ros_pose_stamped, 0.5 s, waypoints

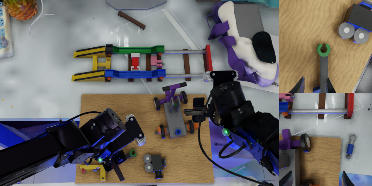R 262 -200 113, 59 11 -80, 5 -99 -9, 51. L 150 38 59, 7 -36 -93, -90 -42 9, 23. Camera -5 -2 855, 37 -2 -93, -4 -100 1
right_pose: {position: {x: 0.2623, y: -0.2000, z: 0.1128}, orientation: {x: -0.948, y: -0.010, z: -0.313, w: 0.052}}
right_gripper: {position: 0.0509}
left_pose: {position: {x: 0.1504, y: 0.0385, z: 0.0585}, orientation: {x: 0.832, y: -0.522, z: 0.130, w: 0.137}}
left_gripper: {position: 0.0229}

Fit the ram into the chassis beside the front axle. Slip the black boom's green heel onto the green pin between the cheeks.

right_pose: {position: {x: 0.2782, y: -0.2236, z: 0.0877}, orientation: {x: -0.988, y: 0.039, z: -0.136, w: 0.059}}
right_gripper: {position: 0.0400}
left_pose: {position: {x: 0.1289, y: 0.0497, z: 0.0495}, orientation: {x: 0.835, y: -0.534, z: 0.117, w: 0.064}}
left_gripper: {position: 0.0230}
